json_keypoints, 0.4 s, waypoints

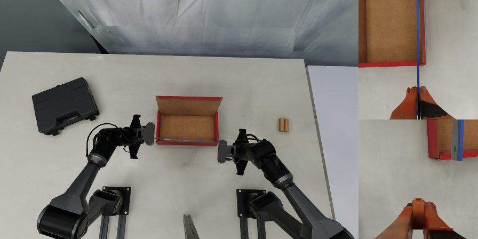R 191 -193 163, 15 7 -99, 98 -9 15, 10. L 239 162 158, 12 -34 -93, -99 2 -14, 2. Camera 60 22 971, 31 0 -95, 2 -100 0
{"right": {"points": [173.1, -201.0, 281.1, 176.5, -191.1, 160.6, 206.4, -193.9, 165.0]}, "left": {"points": [224.3, 202.3, 270.2, 228.4, 162.0, 156.7, 250.0, 161.5, 159.7]}}

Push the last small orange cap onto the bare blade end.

{"right": {"points": [167.1, -198.5, 282.8, 175.5, -186.0, 163.4, 195.3, -186.4, 166.4]}, "left": {"points": [224.7, 202.2, 269.8, 229.2, 161.8, 156.4, 249.0, 161.4, 159.1]}}
